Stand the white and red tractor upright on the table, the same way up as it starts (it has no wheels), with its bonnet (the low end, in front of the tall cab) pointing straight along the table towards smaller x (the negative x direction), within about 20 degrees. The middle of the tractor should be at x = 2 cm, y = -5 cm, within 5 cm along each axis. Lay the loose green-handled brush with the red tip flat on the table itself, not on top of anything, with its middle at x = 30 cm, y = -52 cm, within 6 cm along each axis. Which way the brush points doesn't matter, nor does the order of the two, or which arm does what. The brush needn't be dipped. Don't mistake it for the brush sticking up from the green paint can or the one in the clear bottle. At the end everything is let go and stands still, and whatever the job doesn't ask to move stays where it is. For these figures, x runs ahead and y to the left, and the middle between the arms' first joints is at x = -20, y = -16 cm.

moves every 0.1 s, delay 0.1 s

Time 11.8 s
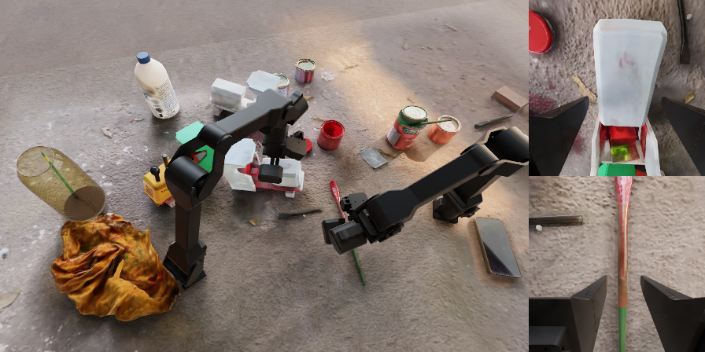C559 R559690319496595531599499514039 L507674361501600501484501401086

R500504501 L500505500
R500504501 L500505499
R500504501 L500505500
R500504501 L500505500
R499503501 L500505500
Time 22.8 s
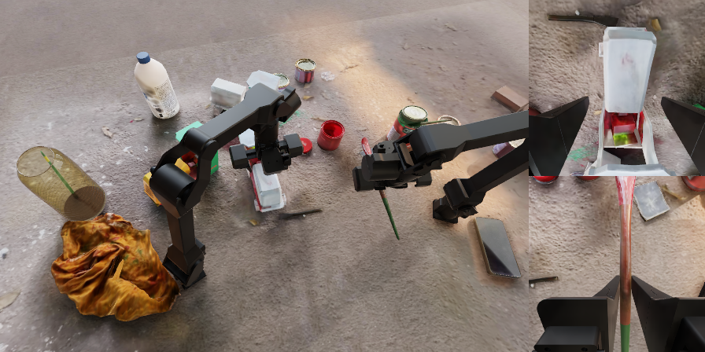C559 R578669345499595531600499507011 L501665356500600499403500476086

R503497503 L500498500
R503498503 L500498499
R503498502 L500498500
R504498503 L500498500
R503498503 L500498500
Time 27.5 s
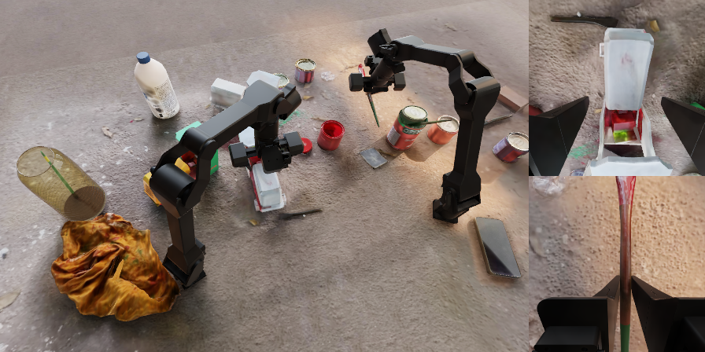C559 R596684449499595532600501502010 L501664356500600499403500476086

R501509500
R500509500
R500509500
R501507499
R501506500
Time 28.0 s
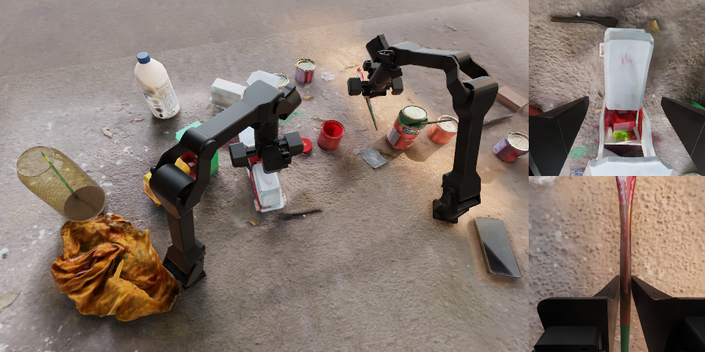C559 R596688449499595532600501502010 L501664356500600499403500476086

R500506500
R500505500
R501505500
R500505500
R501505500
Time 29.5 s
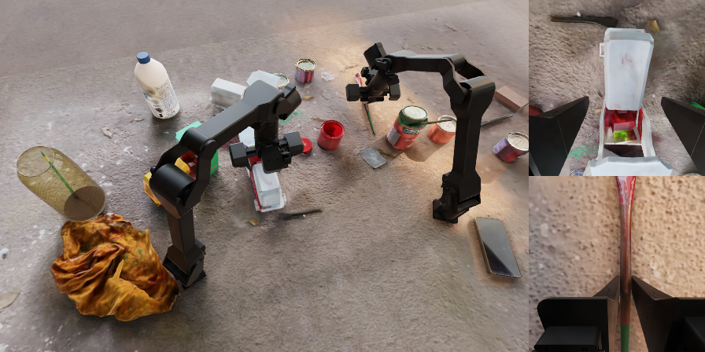C559 R596694449499594533600501502010 L501664356500600499403500476086

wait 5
R500500499500500499540
R500500499500500499540
R500499499500500500534
R500497499500500500512
R499491497
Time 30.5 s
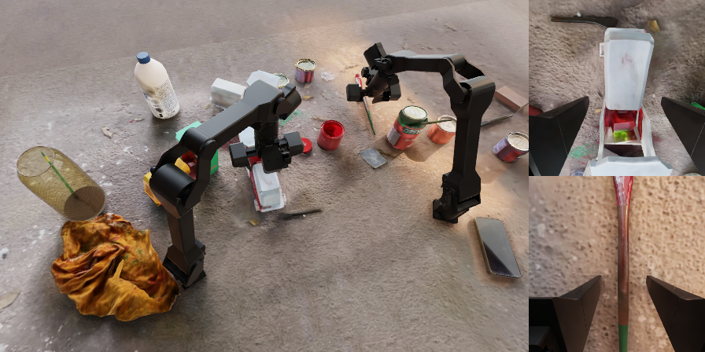C559 R597694448499595533600500502050 L501664356500600499403500476086

R499487495
R500483496
R500484495
R500487496
R499487496
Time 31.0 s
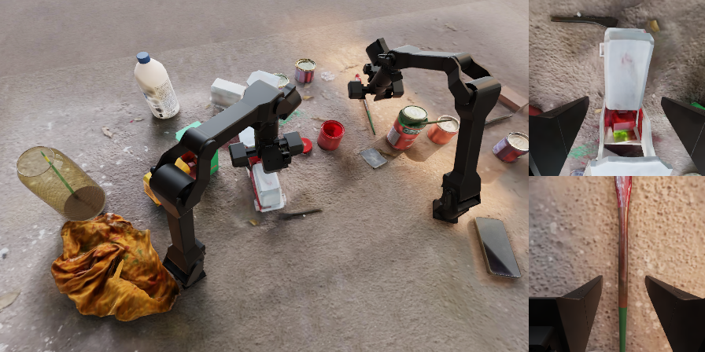C559 R597688446500595532600500502050 L501664356500600499403500476086

R500486496
R500483495
R500483496
R499486496
R500492498
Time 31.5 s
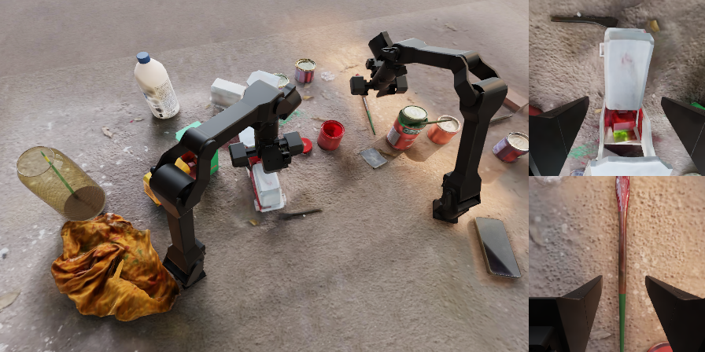C559 R596681444500595532600500502050 L501664356500600499403500476086

R500496499
R500497501
R500499500
hold
hold
hold
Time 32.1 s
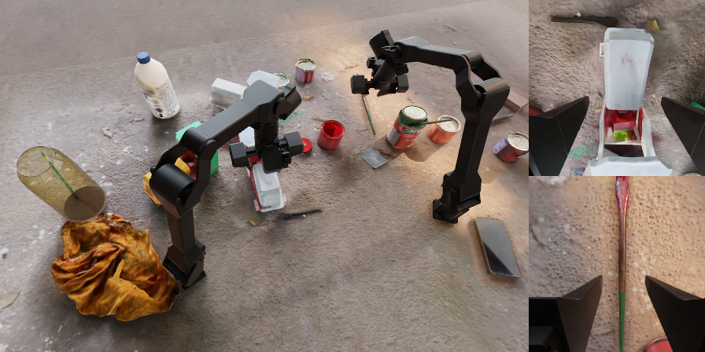C559 R596680443500595533600500502050 L501664356500600499403500476086

hold
hold
hold
hold
hold
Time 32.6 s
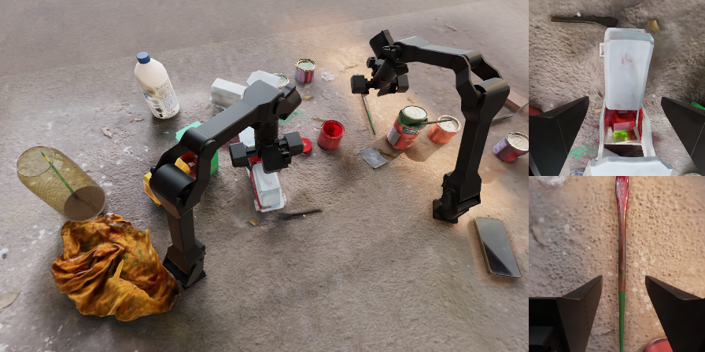C559 R596680444500595533600499502050 L501664356500600499403500476086

hold
hold
hold
hold
hold
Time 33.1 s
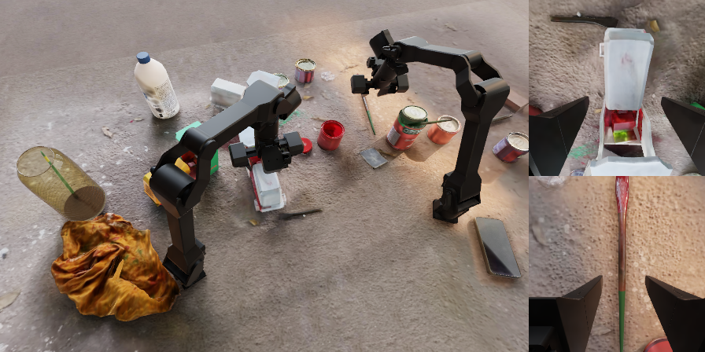C559 R596680444500595533600499502050 L501664356500600499403500476086

hold
hold
hold
hold
hold
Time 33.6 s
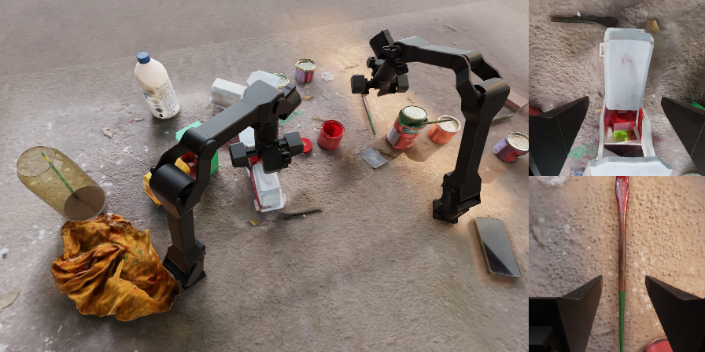C559 R596680444500595533600500502050 L501664356500600499403500476086

done
